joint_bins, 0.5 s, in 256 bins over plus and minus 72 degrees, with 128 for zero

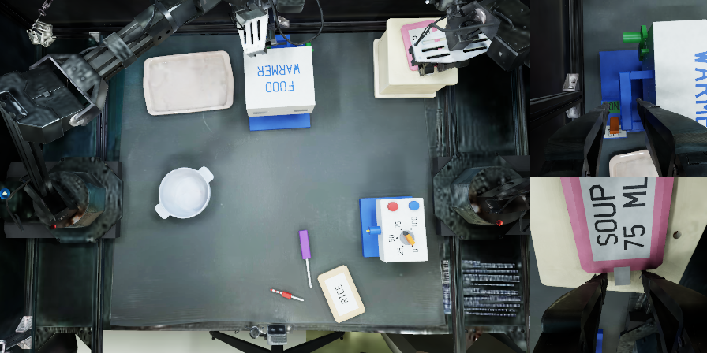R joints -65 -4 28 0 67 17, 274 -335 126, -1 -1 -100, 15 -99 1, 32. L joints 43 33 -23 -19 60 45, 349 4 136, 3 -45 -89, -100 -5 0, 25. Camera -9 5 871, 7 2 -100, -1 -100 -2

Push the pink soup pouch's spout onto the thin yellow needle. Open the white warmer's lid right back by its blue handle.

128 128 128 128 128 128 130 128 130 127 128 127 128 97
